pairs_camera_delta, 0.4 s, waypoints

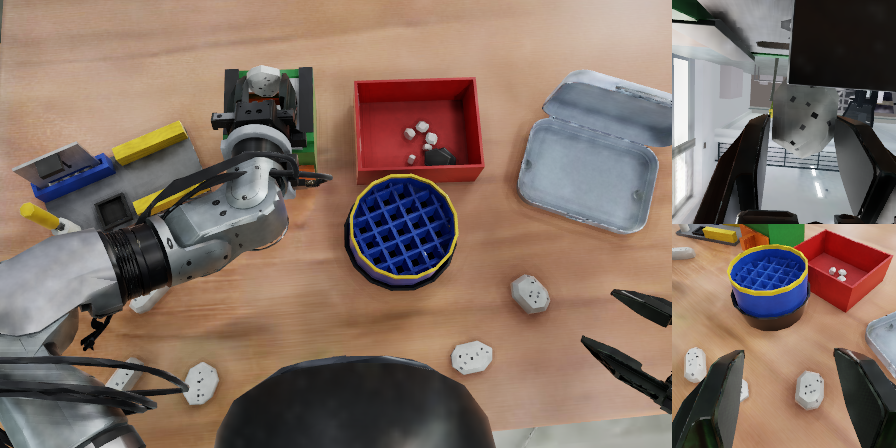R 251 89 527, -72 -44 53, 64 -72 28, 49. L -76 -149 602, -3 -80 60, -100 6 4, 35. Camera 689, 0 -25 -97

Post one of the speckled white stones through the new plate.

R: position x=+0 y=+0 z=+0 grip=+1 | L: position x=-1 y=+3 z=+5 rotation rx=-0.5 ry=-0.3 rz=-0.5 grip=-35
